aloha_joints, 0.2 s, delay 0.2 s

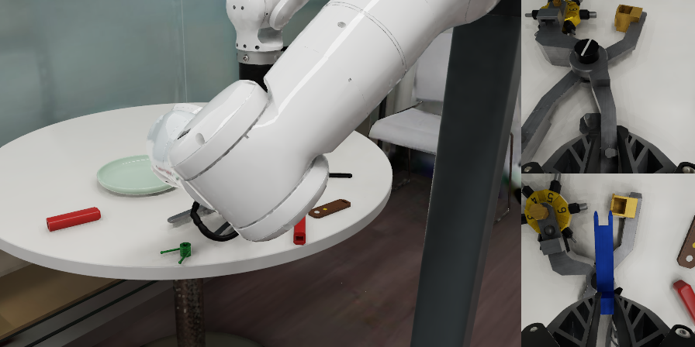R joints 25 -83 -50 -95 -94 -41 -25, 379 -17 104, -1 2 -100, -100 3 1, 14. L joints 68 -40 -38 -98 -20 20 -42, 355 64 15, 12 -69 -71, -98 -18 0, 12. Camera -180 770 465, 53 -75 -39, -82 -58 0
[1.191, -0.695, -0.664, -1.717, -0.348, 0.354, -0.731, 0.11, 0.444, -1.451, -0.869, -1.656, -1.640, -0.713, -0.432, 0.13]

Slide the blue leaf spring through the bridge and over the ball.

[1.191, -0.695, -0.664, -1.717, -0.348, 0.354, -0.731, 0.00, 0.348, -1.585, -0.898, -1.446, -1.752, -0.623, -0.557, 0.00]
